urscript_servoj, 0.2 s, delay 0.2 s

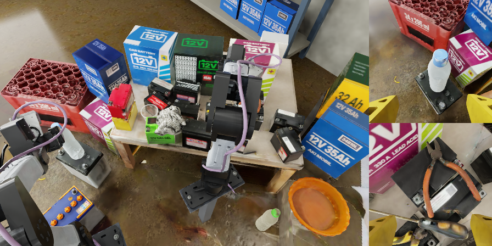R joints -40 86 54 -29 21 31, 230 -481 178, 12 -56 -82, -98 -22 1, 70. L joints 4 78 35 6 4 3, 376 221 188, 80 -1 -60, -2 -100 0, 64. Camera -204 2 850, 51 -27 -82, -47 -88 0
servoj([-0.6956, 1.4938, 0.9344, -0.5001, 0.3631, 0.5490]) # right
rq_move(67) # right
servoj([0.0622, 1.3527, 0.6135, 0.0995, 0.0615, 0.0478]) # left
rq_move(82) # left

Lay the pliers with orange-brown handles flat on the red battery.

servoj([-0.6967, 1.5174, 0.9302, -0.4842, 0.3482, 0.5365]) # right
rq_move(80) # left
